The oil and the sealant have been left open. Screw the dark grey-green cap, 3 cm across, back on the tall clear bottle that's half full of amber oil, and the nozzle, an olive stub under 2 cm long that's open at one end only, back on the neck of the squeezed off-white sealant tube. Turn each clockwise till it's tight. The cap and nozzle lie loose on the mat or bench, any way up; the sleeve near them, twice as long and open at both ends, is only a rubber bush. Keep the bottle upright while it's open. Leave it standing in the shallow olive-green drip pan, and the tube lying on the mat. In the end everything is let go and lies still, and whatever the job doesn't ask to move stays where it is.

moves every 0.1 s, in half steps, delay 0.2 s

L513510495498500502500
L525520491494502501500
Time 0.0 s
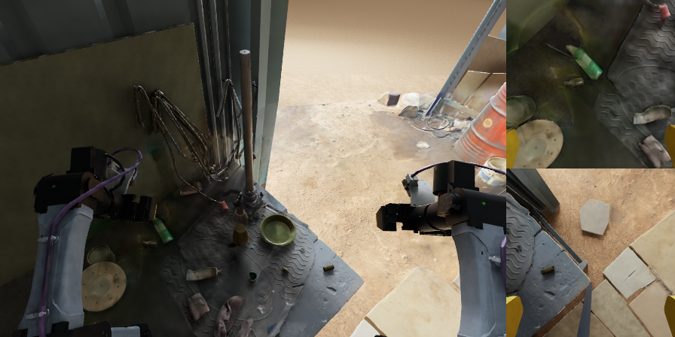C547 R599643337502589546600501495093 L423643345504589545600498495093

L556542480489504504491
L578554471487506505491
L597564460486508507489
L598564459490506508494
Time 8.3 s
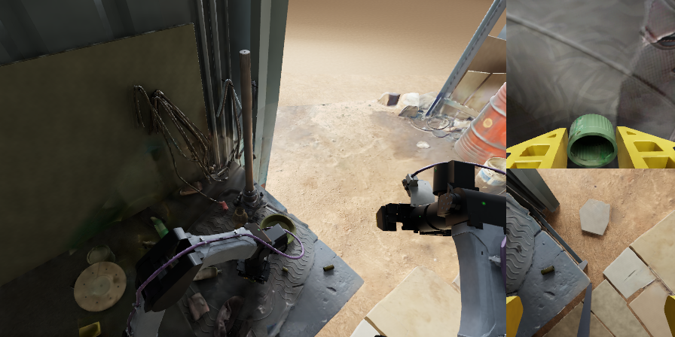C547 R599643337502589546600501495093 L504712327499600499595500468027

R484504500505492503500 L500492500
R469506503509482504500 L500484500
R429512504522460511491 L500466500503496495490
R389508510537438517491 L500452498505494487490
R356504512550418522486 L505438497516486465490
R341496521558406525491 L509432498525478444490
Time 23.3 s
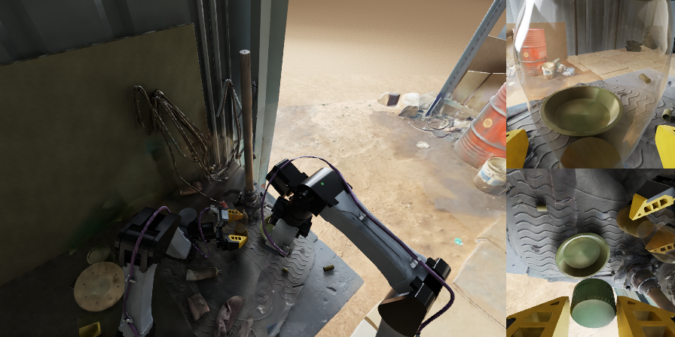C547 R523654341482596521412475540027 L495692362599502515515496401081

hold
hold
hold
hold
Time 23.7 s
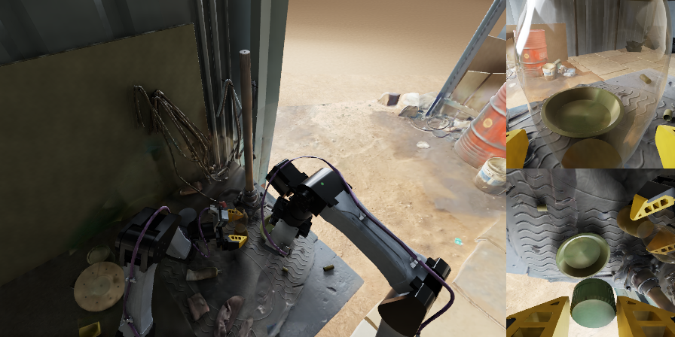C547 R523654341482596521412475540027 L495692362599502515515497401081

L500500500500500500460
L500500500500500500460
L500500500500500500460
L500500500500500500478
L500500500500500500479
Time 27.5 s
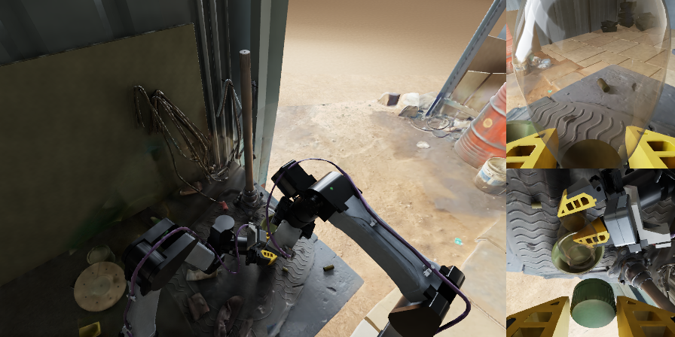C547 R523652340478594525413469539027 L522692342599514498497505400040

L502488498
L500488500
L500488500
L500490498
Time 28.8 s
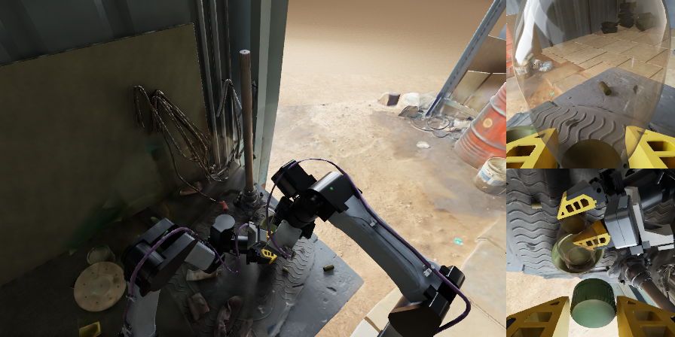C547 R523652340478594525413469539027 L522690342599513498497507400040

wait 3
R500504500498502498490
R500506502495502497490
R500516502491502494490
R502526500484502488490
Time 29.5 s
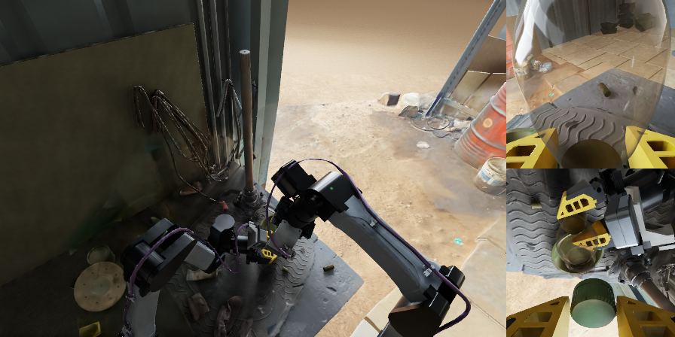C547 R523652340478594526413469539027 L522690342599513497497507400040

R507524495486502489490
R512524492486502489490
R515522489485502486490
R515520489487502487490
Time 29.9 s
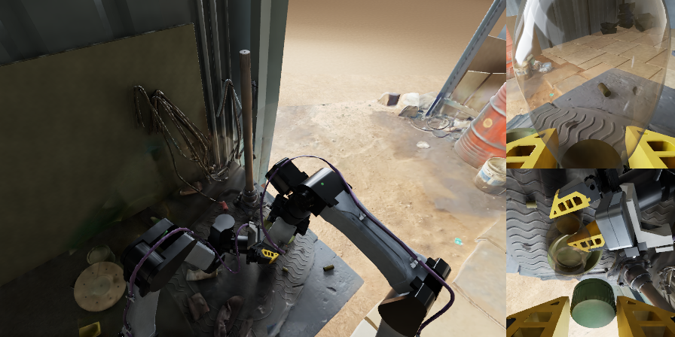C547 R521654342480595524413472539027 L522690342599513497497507400040

R514524491485502486490
R515528487483502486490
R515520487486502489490
R515518489488502489490
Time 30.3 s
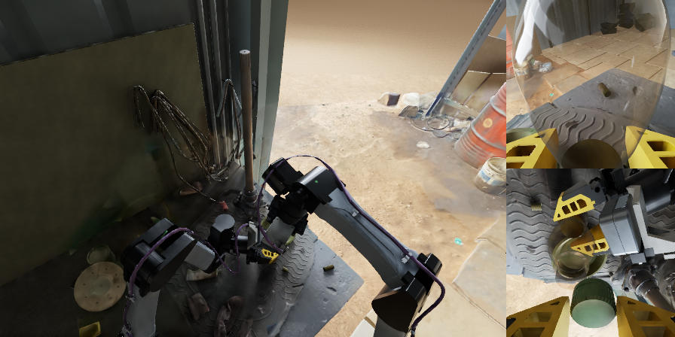C547 R521656343483596520412476540027 L522690342599513497497507400040

R517516487488502491490
R517512487490502491490
R517512487490502491490
R515510487492502492490
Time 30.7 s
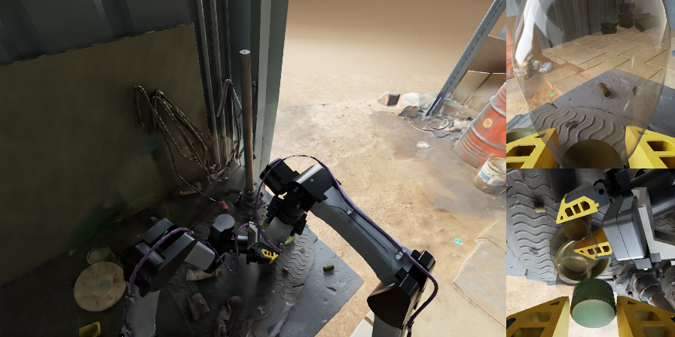C547 R521658343485597518411479541027 L522690342599513497497507400040

R515510489492502492490
R515510489492502492490
R514508491493502494490
R510504492495502497490
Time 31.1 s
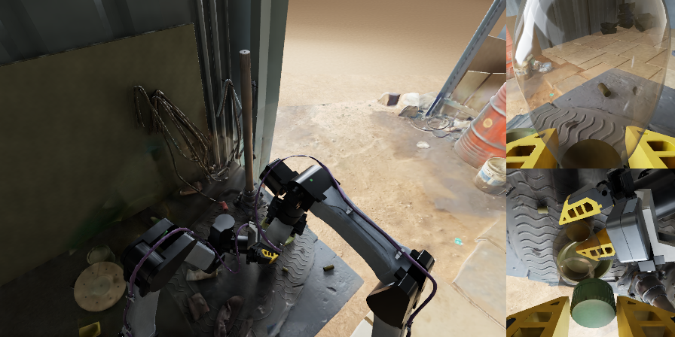C547 R521658342486598517411480541027 L522690342599513497497507400040

R505504495
R503502497
hold
hold
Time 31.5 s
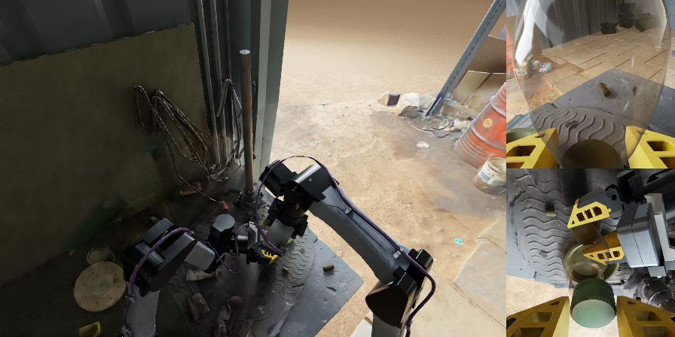C547 R522659341488598514411483542027 L522690342599513497497507400040

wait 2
R502502500
R504504499
R507504497
R509506498
R508502500
R504498501
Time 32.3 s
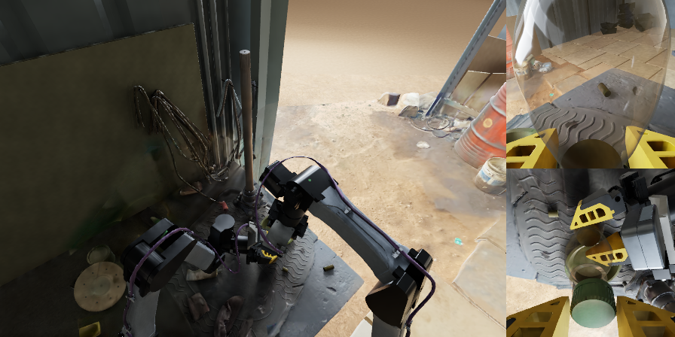C547 R523659341489599513411485542027 L522690342599513497496507400040

R500494500
R500492502503500505490
R500492500503500505490
R500492500503500505490
R500492500503500505490
R500490500503500505490
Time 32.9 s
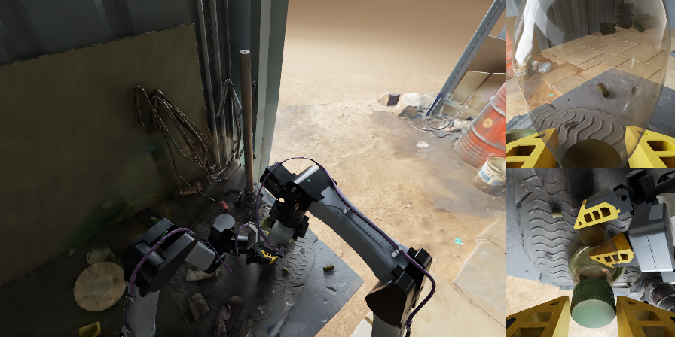C547 R524661341490599512411486542027 L522690342599513497496507400040

R500488500503500505490
R500490500
R498494500
hold
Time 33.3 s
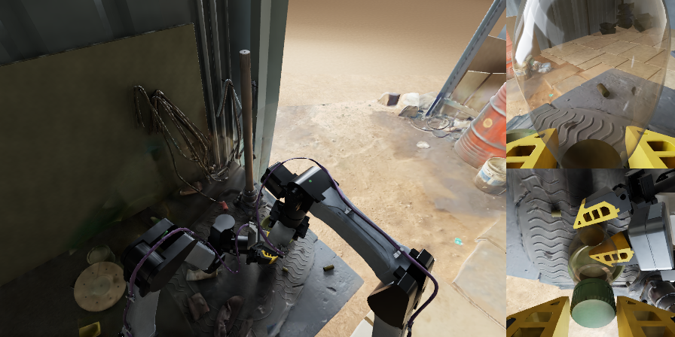C547 R524660341490599513411485542027 L522690342599513497496507400040

R496502501
R496502501
R498502502
hold
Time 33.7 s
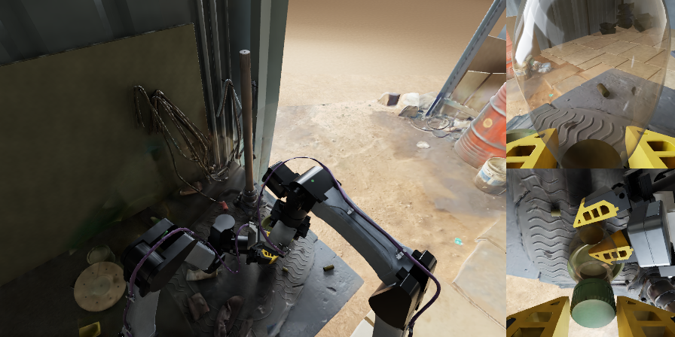C547 R524659341489598514411484543027 L522690342599513497496507400040

R498502502
R497504503
R497508503
R497510503
R497514503
R497512503
R497514503
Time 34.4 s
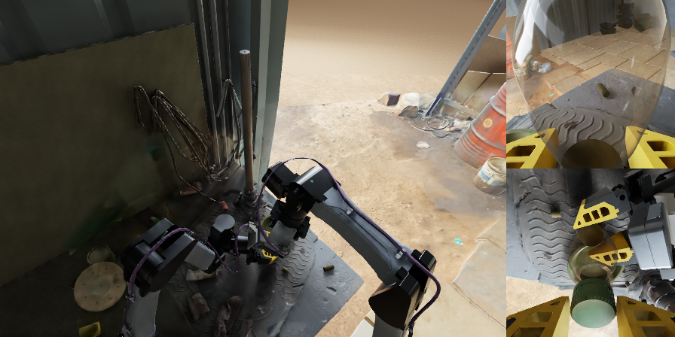C547 R524660340489598513411484542027 L522690342599513497496507400040

R497514505
R497516505
R497514505
R497512505
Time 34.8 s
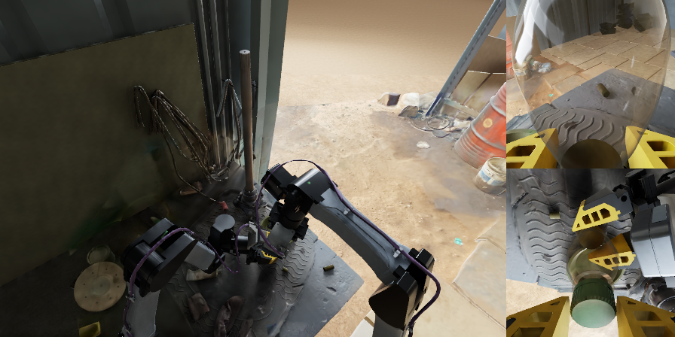C547 R523663341489599513411485543027 L522690342599513497496507400040

R497512503
R497514503
R498516502
R498518502493536503490
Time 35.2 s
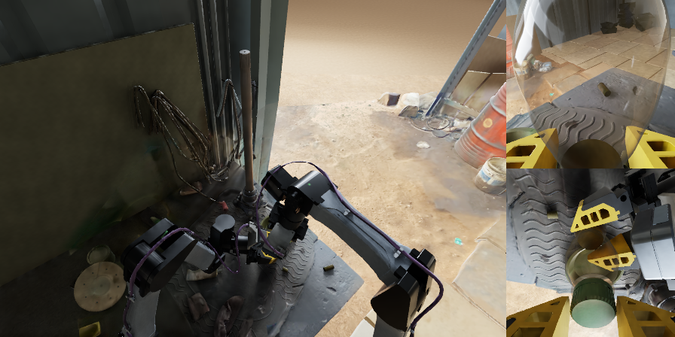C547 R523664341488598514411483543027 L522690342599513498497507400040

R498518502488574509490
R498520502484606515490
R498520502482624516490
R496520499480634518490
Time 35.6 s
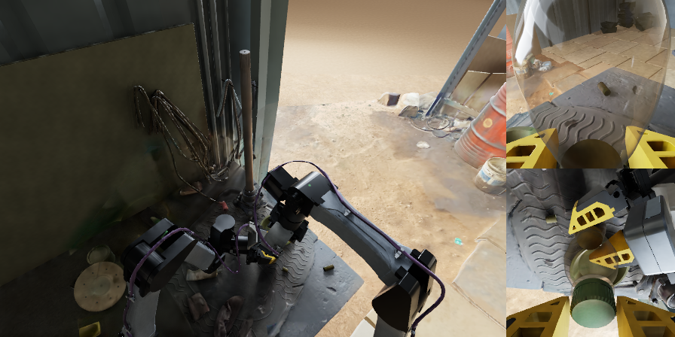C547 R524664341488598514420482557027 L522690342599513498497507400040

R496520499478638517490
R496520501477642519490 L500496500
R495520503477646519490 L500494500
R493520505477648519490 L500494500
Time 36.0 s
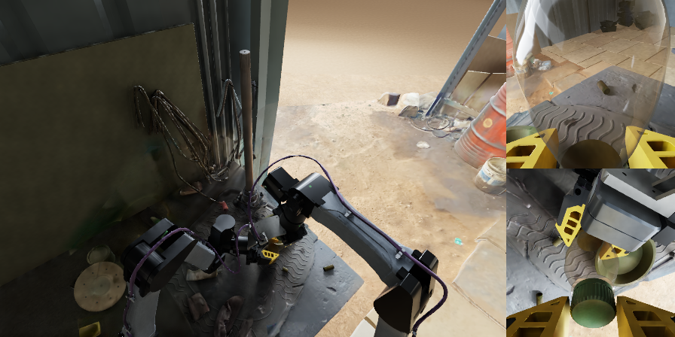C547 R524665340487598514466483592027 L522691342599514497496508400040

R500500500500500500490 L500496500
R500500500500500500490 L502496502
R500500500502490498490 L502496502
hold
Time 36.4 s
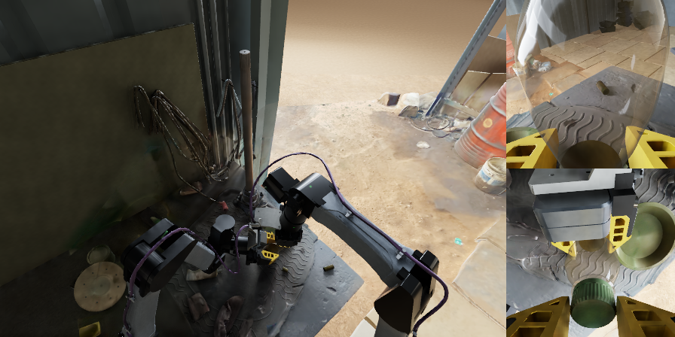C547 R524665340486598513507488599027 L522690342599513497496509400040

R498506500
R498506500504472493490
R498508500507442489490
R498510500507444489490
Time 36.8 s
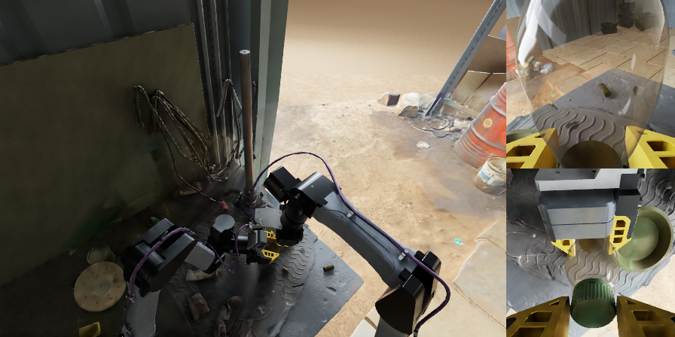C547 R524664340486598514504487599027 L522690342599512498496509400040

R498512500504456491490
R498514500498502498490
R497514497491540504490
R497516497486572509490
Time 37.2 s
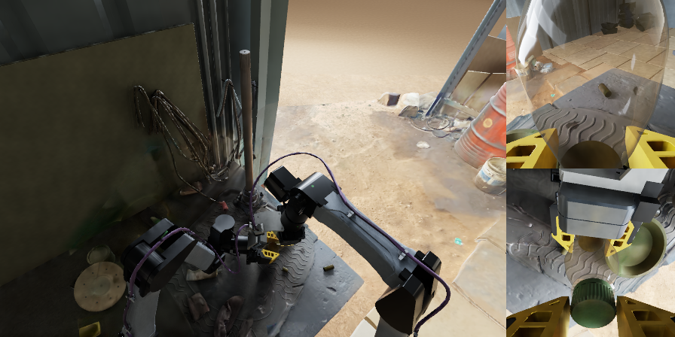C547 R525664340486598514487484598027 L522690342599512498497508400040

R498518500483594511490
R497518503483608513490 L501502504
R497518505483616513490 L500502508
R500500500500500500490 L500500508
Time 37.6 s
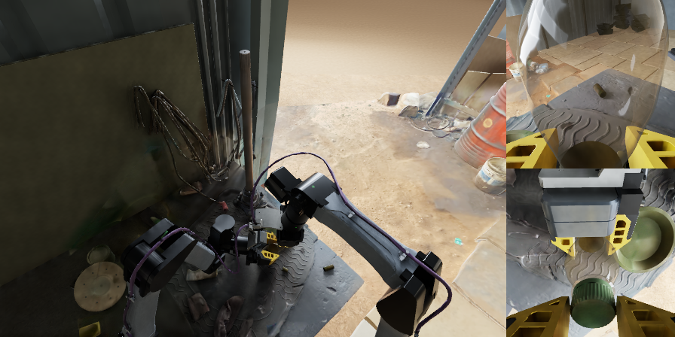C547 R525664339485598513510489599027 L522690341599512495494507400040

R500500500500500500490 L500500516504490499490
L502500519506488499490
L500502510504494501490
R498504498 L500504508
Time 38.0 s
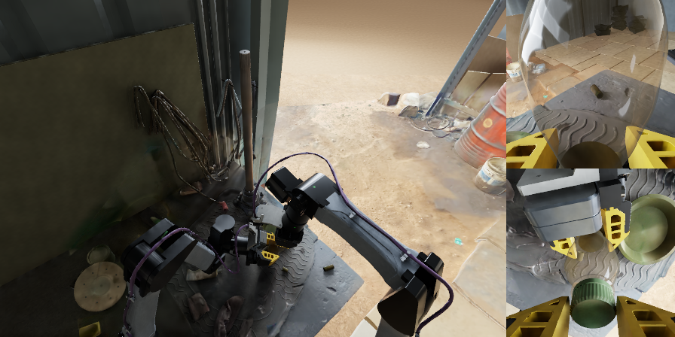C547 R525664338485598513523491597027 L522690340599512494493506400040

R497504495 L499504506
R497504495 L499504506
R498504498 L499504506
L499504506
L499504506
L499504506
L499504504
R498502500498504500529 L499504504
R498502500498504500529 L499504504
R498502500498502500525 L500504502
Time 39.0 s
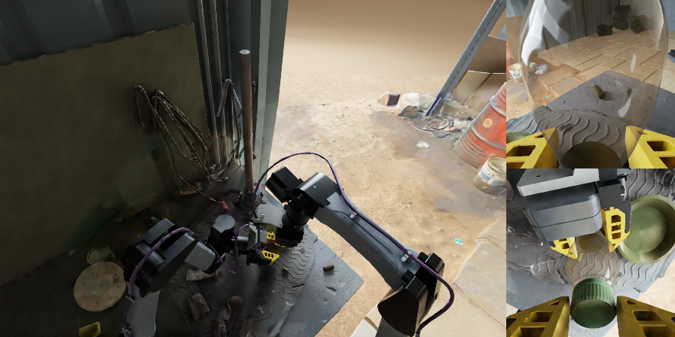C547 R525664339484598513523491597029 L523689341599512495494507400040

L499504485498510500490
R500502502500492498500 L499504477498514500490
R500502502502492498500 L499504477498514500490
R502490500504494501500 L499504479498512500490
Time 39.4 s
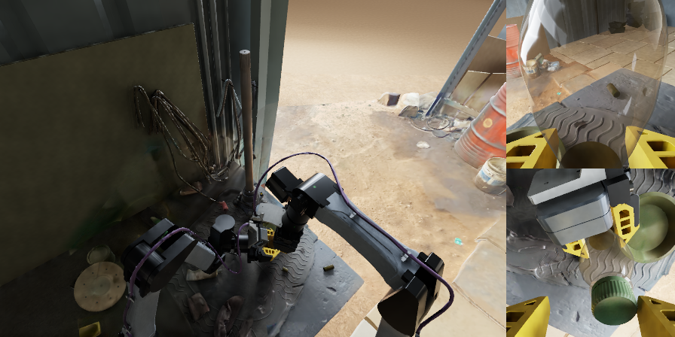C547 R525664338484598513527492596055 L523689344599513503502509400040

R504478499506494501500 L498504481498512500490
R510452494509494504500 L500504484498510500490
R512424491513496507500 L499504487498506502490
R517416489514496509500 L499504494
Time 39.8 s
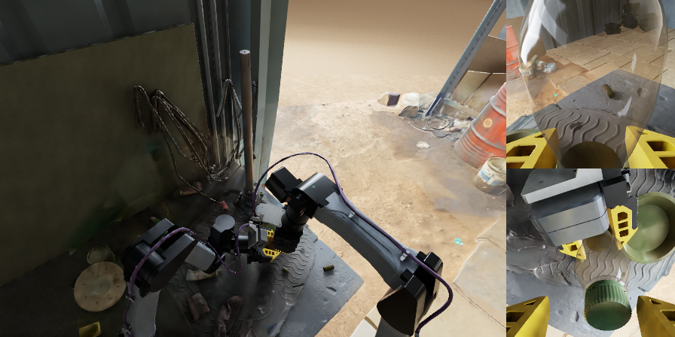C547 R525664338484598512526492596055 L523689343599512499498508400040

R522420486514498511500 L498506498
R537458484511504513500 L498506500
R545482483511508517500 L500506500
R558516487509514523496 L500506500
